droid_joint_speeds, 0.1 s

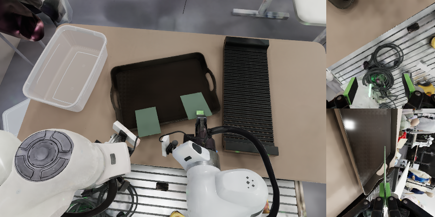R joints -31 -65 85 -162 -29 192 5, 405 -95 234, 90 3 -44, 43 13 89, 2. L joints -34 -45 -19 -159 -14 115 -14, 190 160 273, 1 0 -100, -43 -90 0, 84. Camera 162 -2 889, 36 4 -93, 11 -99 -1

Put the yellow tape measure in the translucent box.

[0.94, 1.85, -1.65, 0.31, -0.34, -1.43, -1.29, 1.00, -0.23, 0.45, -0.46, 0.21, -0.27, 0.27, -0.41, 0.00]
